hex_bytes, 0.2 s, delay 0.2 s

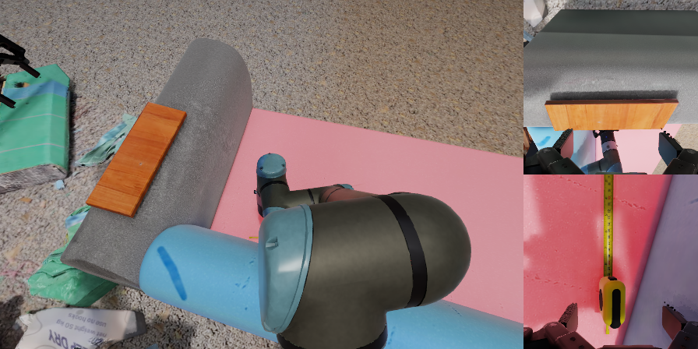R 25 934 304, 0 98 -21, 0 -21 -98, 87. L -530 490 484, 60 79 -15, 24 1 97, 87. Camera 1024, 0 88 48, 100 0 0

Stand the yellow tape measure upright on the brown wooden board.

7D17FC8908077FD8046F0800800800800800800011
